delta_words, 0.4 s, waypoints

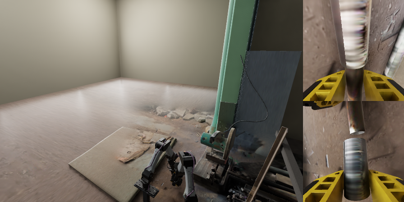R 216 1198 1180, -16 91 39, 82 35 -46, 35. L 265 1232 1312, 42 89 -19, 84 -46 -29, 25. Camera 1262, 0 31 95, 100 0 0

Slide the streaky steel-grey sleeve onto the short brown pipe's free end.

R down 2 near 3 tipaway 0 close 15 L right 1 up 3 away 2 tipaway 0 close 13
